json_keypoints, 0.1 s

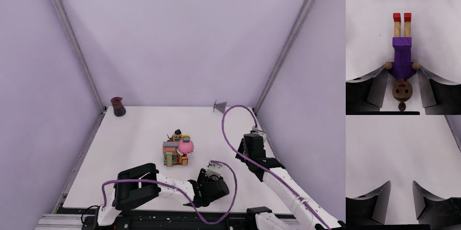R 284 -331 134, 72 -32 -61, -40 -92 1, 42. L 192 -157 27, 75 -39 -53, -45 -89 2, 54. Camera -126 16 825, 70 2 -71, 2 -100 -1
{"right": {"points": [197.5, -293.0, 207.3, 296.8, -302.8, 133.7, 271.9, -359.8, 134.0]}, "left": {"points": [101.4, -110.0, 90.8, 175.0, -189.5, 27.5, 208.0, -123.7, 26.0]}}

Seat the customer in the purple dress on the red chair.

{"right": {"points": [197.5, -293.1, 207.5, 296.7, -303.0, 133.8, 271.8, -360.0, 134.2]}, "left": {"points": [101.4, -110.0, 90.8, 182.8, -174.1, 27.2, 200.3, -139.2, 26.3]}}
